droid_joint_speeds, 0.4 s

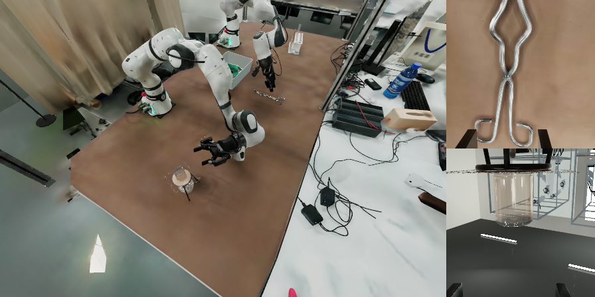R joints 9 60 -18 -78 -66 73 -47, 558 -838 219, -48 -87 15, 88 -48 0, 75. L joints -31 60 -25 -67 57 133 98, 621 -37 72, 45 0 -89, -8 100 -4, 52. Camera 857 -1136 850, -30 50 -81, 87 50 -1

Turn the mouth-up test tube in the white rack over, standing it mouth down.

[0.00, 0.00, 0.00, 0.00, 0.00, 0.00, 0.00, 0.15, 0.43, -0.38, -0.20, -0.05, -0.96, -0.71, -0.56, 0.38]
